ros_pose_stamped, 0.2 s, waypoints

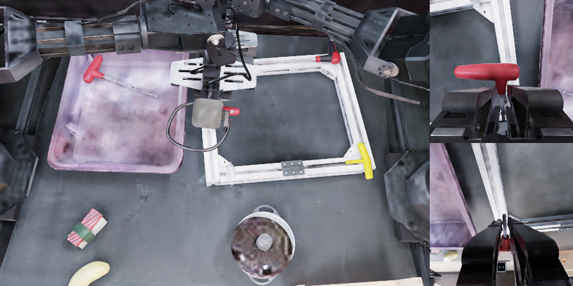R 186 -4 121, -30 0 -95, 1 -100 0, 4. L 152 -5 123, 1 -1 -100, 2 100 -1, 13. Camera -232 -25 778, 40 2 -92, 5 -100 0
right_pose: {position: {x: 0.1862, y: -0.0039, z: 0.1211}, orientation: {x: 0.988, y: 0.005, z: -0.154, w: 0.000}}
right_gripper: {position: 0.0043}
left_pose: {position: {x: 0.1517, y: -0.0053, z: 0.1230}, orientation: {x: 0.009, y: 1.000, z: -0.003, w: 0.004}}
left_gripper: {position: 0.0129}

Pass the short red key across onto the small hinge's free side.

right_pose: {position: {x: 0.1861, y: -0.0036, z: 0.1204}, orientation: {x: 0.988, y: 0.000, z: -0.155, w: 0.002}}
right_gripper: {position: 0.0000}
left_pose: {position: {x: 0.1514, y: -0.0049, z: 0.1225}, orientation: {x: 0.004, y: 1.000, z: -0.003, w: 0.007}}
left_gripper: {position: 0.0326}
